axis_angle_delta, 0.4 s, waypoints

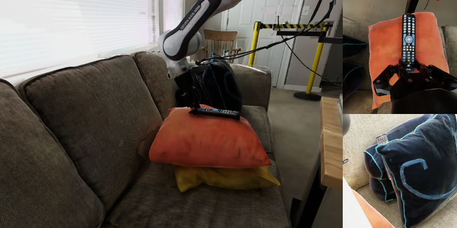R 572 47 214, -47 -4 -88, -22 97 8, 50. Camera 202 788 571, 51 -75 -41, -83 -56 0

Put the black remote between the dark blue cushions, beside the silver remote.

position: 0.2 -0.7 5.1; rotation: 0.36 0.82 -0.45 0.5; gripper: 0.9
